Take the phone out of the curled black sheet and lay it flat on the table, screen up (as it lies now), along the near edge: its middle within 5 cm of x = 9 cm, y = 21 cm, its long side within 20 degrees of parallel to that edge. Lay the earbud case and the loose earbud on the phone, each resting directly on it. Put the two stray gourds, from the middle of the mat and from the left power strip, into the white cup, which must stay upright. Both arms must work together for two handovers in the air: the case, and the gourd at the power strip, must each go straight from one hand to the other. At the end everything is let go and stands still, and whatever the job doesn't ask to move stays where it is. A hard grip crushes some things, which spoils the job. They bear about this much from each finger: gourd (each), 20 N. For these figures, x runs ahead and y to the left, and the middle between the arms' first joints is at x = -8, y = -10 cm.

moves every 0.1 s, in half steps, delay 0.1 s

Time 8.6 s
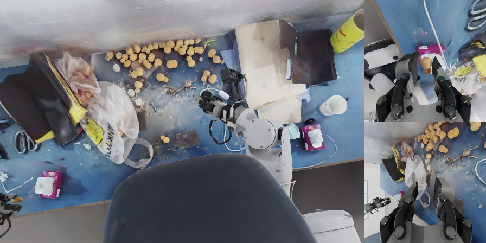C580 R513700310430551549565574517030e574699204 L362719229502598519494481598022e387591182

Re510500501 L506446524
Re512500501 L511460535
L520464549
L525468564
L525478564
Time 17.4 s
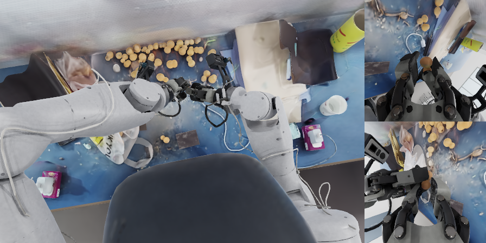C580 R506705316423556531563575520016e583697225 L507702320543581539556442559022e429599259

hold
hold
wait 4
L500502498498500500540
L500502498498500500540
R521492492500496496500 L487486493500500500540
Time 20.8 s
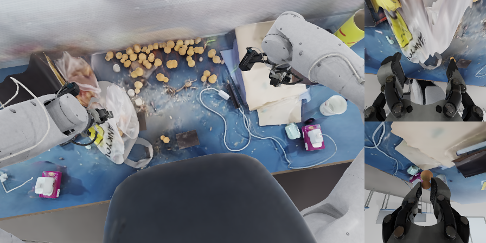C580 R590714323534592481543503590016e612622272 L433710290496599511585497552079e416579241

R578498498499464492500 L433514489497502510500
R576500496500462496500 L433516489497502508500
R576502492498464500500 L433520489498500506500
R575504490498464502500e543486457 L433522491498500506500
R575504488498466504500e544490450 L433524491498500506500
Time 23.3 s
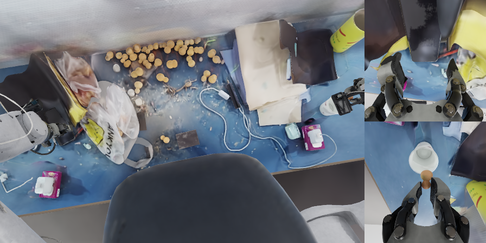C580 R646720311506600500467502594016e627606252 L392740285489599508586505550079e404604248

R515506491498500502500 L496508506
R508506493e493500511 L496504506
R506504496e493496509 L496500506
R504502496 L496498506
R502502498 L496498506
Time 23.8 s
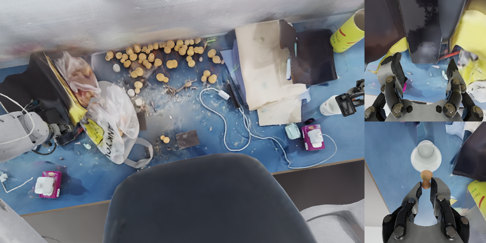C580 R648720311505600500467502594016e626607253 L392742285489599508586505550079e404606248

R502502498 L496498506
L498500504
hold
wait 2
R489514491 L489498517500498502500
R479528484 L479496534500496502500
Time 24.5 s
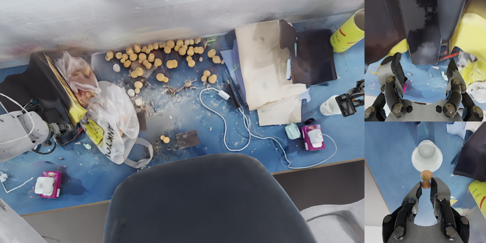C580 R648721310506600500467502594016e626607253 L391741286489599509586505551079e404607248

R477542482 L479510534
R483544487 L486526521
R489532491 L494524504
R494528494 L498520502
R496528498 L500518502
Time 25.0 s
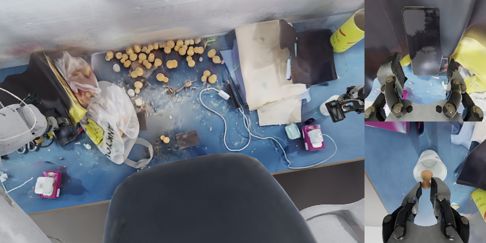C580 R644730308505600500467502594016e627610253 L387745292488599509585506552079e405612250

R500528496 L502518500
R500516498 L500510500
R502512500 L500508500
R500514500 L500508500
R500516498 L502508500
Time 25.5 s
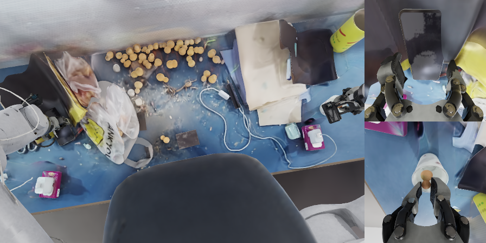C580 R644734307505600499467502594016e627613254 L387748292488599509585506552079e405615251

R500514498 L502506500
R502512500 L502504500500498500495
R500512500 L500502500500498500495
R500510500 L500500500498500500492
R500506500 L500500500498500500492
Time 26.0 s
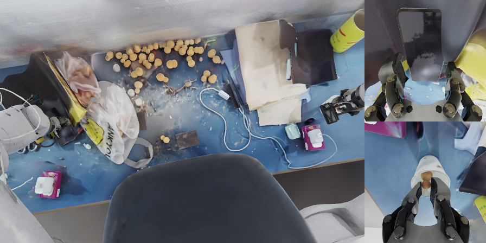C580 R644737307505600499467502594016e627615255 L387749292488599508585506552073e405616251

R500502500500500500514 L500500500500500500492
R500500500500500500507 L500500498500500500492
L500500498500500500492
L500500498500500500492
L500500498500500500495
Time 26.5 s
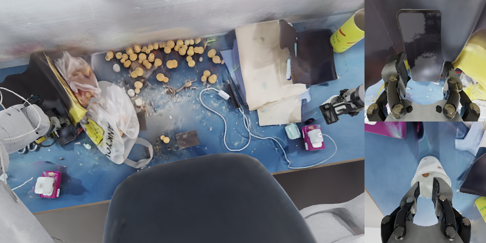C580 R644737307505600499467503594023e627615256 L388749292488599508585506552065e405616251

L498500498500500500495
L498500500500500500506
hold
R500474500 L498500500500500500490
R500450500
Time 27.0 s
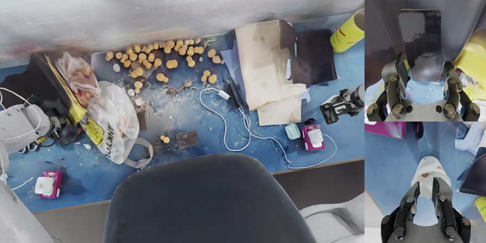C580 R645736307505600499467503594023e627613254 L388749292488599508585506552065e405614251

R486438495502498500500 L500480496
R471438488502496500500 L504462494
R450458480502494500540 L509446485
R442480474500492500540 L514442479
R433494467498492502539 L516448473
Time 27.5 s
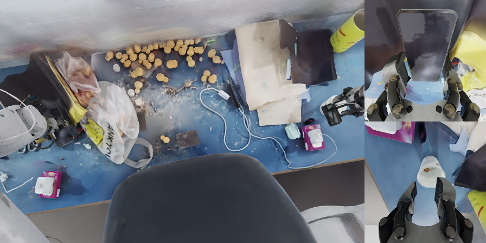C580 R636725303506600500463503593055e628604248 L389740288488599508585506552065e405607249

R435494467500492502520e487466493 L516456475
R435494465500492502508e486464497 L509476485
R439494465498490498500 L502490498
R437496467500490500500 L500498504
R437496465500492500500
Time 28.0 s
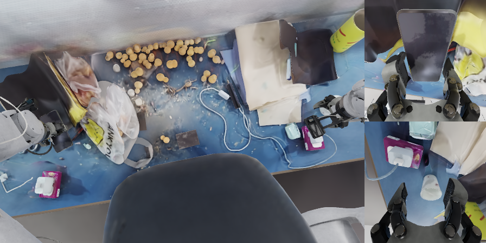C580 R619724294506600500456502590074e626597246 L391735285488599508585506552065e404600246

R443498466500494500500
R450498472498494500500
R460498477498494500500e488486505
R477498488e490488505
R483498489
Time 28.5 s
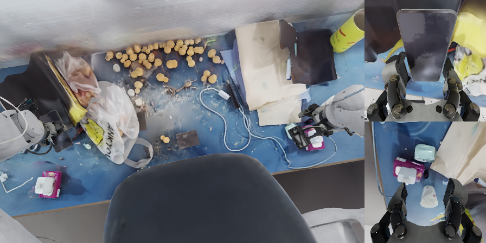C580 R609724288505600500453503588074e625594245 L391735285488599508585506552065e404600246

R481498489500498500500
R479498490
R483498491
R485500493500498500500
R487500493
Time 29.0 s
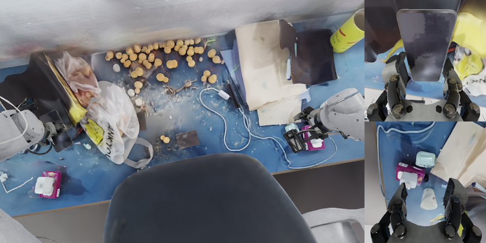C580 R605724286505600500452502588074e624593245 L391735285488599508585506552065e404600246

R487498493
R487498493500498500500
R492498497
R496500498
hold
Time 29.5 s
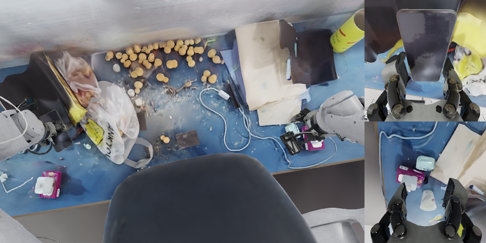C580 R603724285505600500451502587074e625594245 L391735285488599508585506552065e405600246

hold
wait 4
R506514502500510500500 L507500487498514500490
R514530505500520500500 L516500477498528500490
R519544507500524500500 L521500466496534502490
R517552507500526500500 L523500462496536502490
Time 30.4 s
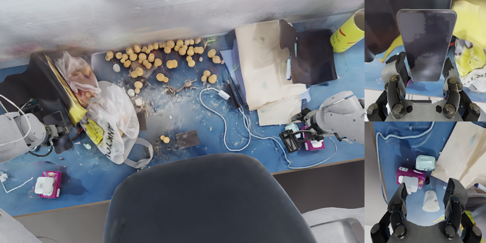C580 R606728286506600500461502592074e626598246 L394735281489599509592507538065e406598246

R512556503498520502500 L525500462496538500490
R508558499498514502500 L523500462496538500490
R506560498500508500500 L521500462496538502490
R502560496 L521500462496538502490
R502538494e499526516 L523500462496538502490
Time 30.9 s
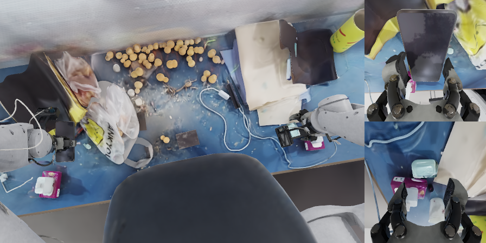C580 R607742288506600500471502596074e629609249 L401735271491599511600508503065e411595249

R502516494e497506510 L523500462496538502490
L525502462494536500490
L523502462494536500490
L523500462496538500490
L523500458496538502490
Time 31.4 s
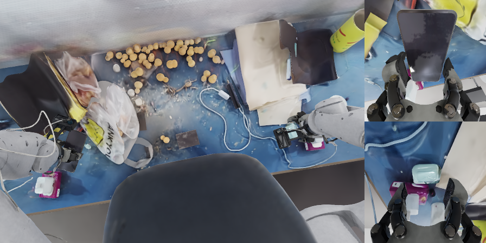C580 R608744287506600499471502596074e629612250 L408735261494599511594509466065e417594252

L523500460496538502490
L523502462496538502490
L523502460494536502490
L525502456494538500490
L523502458496538500490
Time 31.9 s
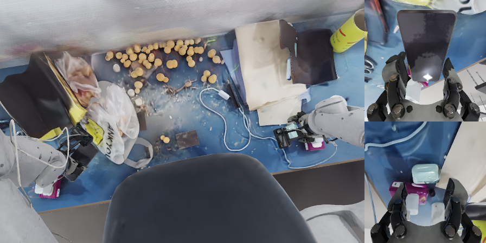C580 R608744287506600499471502596074e629612250 L413735252496599511578510438065e423594255

L521502458494538502490
L523502458494538502490
L525502458494538500490
L525502456494536500490
L523504458496536502490
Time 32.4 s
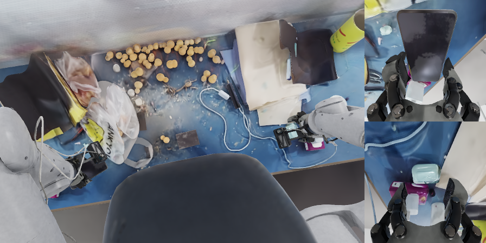C580 R608744287506600499471502596074e629612250 L418735243498600509552509415065e430596259

L525516456494536502490
L528528452494536500490
L523538462496522500490
L516540471496508500490
L509536483
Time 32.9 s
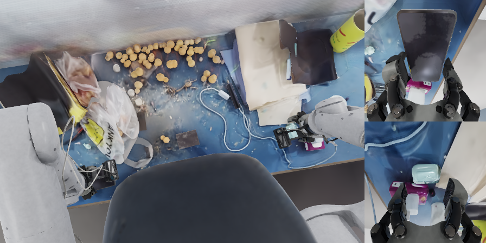C580 R608744287506600499471502596074e629612250 L423743234499600508531508405065e436605263

L503520490
L501516492
L502518494
L501520492
L501516492
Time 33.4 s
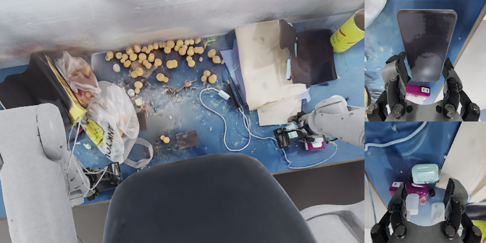C580 R608744287506600499471502596074e629612250 L424747233499600508531508405065e436610264

L500514494
L500514494
L498514494
L498510494
L498506496e484502497
